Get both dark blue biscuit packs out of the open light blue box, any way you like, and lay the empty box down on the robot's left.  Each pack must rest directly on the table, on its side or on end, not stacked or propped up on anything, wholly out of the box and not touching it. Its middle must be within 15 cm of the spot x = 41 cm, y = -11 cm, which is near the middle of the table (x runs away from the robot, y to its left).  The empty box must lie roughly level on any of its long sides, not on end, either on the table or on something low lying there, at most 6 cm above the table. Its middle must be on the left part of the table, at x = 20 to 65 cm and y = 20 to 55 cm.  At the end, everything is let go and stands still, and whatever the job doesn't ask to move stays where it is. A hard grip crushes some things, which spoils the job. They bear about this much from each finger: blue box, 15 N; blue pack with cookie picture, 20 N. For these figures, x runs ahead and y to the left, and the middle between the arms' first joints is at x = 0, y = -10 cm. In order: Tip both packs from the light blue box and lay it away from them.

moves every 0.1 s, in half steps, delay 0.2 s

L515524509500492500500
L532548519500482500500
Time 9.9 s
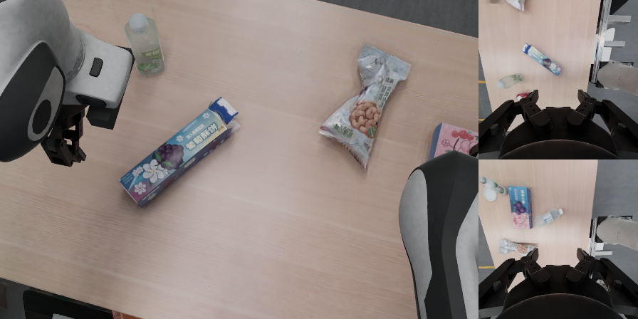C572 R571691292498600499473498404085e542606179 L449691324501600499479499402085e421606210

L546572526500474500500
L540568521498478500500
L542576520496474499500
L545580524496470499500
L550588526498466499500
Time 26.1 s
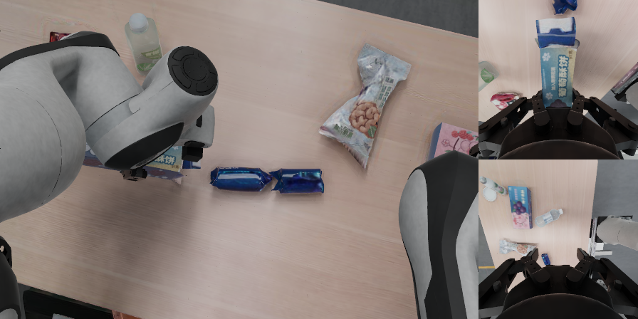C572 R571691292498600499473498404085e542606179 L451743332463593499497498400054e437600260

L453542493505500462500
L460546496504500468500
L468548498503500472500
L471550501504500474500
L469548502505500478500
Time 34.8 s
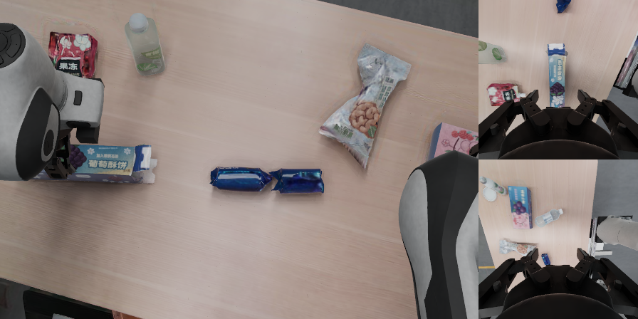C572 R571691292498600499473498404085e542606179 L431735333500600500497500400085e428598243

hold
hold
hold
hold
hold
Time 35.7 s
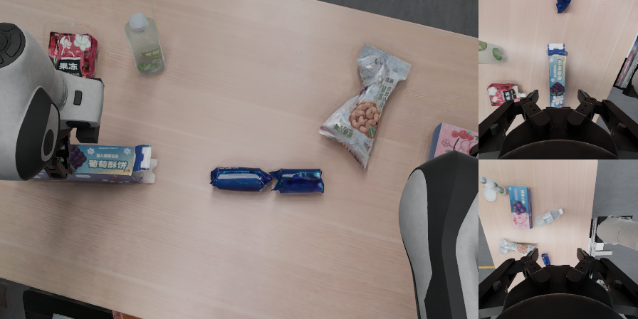C572 R571691292498600499473498404085e542606179 L431735333500600500497500400085e428598243

done
